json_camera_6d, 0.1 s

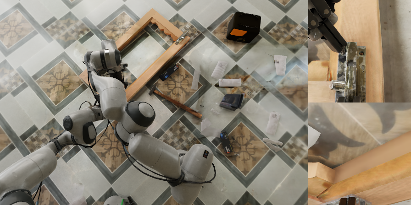R -225 -50 1058, 9 83 56, 99 -12 2, 5. L -264 18 1042, 39 -23 89, 73 67 -14, 12. Camera 1075, 0 -21 -98
{"right": {"position": [-0.225, -0.050, 1.058], "rotation": [-0.080, -0.552, 0.830, 0.993, -0.115, 0.019], "gripper": 0.005}, "left": {"position": [-0.264, 0.018, 1.042], "rotation": [0.566, -0.703, -0.431, 0.725, 0.673, -0.144], "gripper": 0.012}}

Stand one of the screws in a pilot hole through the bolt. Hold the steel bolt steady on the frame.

{"right": {"position": [-0.225, -0.051, 1.057], "rotation": [-0.079, -0.550, 0.832, 0.993, -0.113, 0.019], "gripper": 0.000}, "left": {"position": [-0.264, 0.018, 1.042], "rotation": [0.566, -0.703, -0.431, 0.725, 0.673, -0.144], "gripper": 0.000}}
